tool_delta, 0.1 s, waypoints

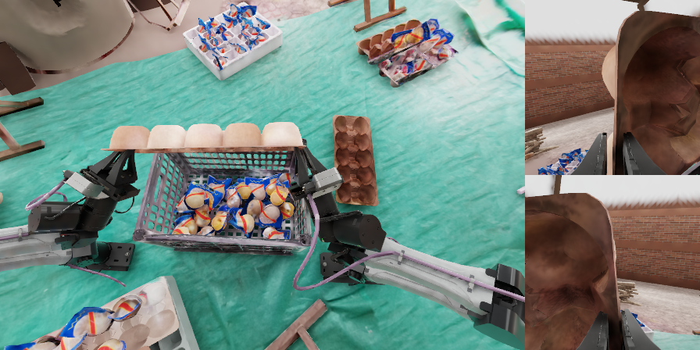R 66 395 221, -35 -45 82, 94 -15 32, 8. L -294 407 227, 54 -48 69, 83 20 -51, 10. Camera 788, -2 92 38, 100 2 0

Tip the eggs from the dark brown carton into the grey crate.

R487498497501495497497 L490506497498497501495
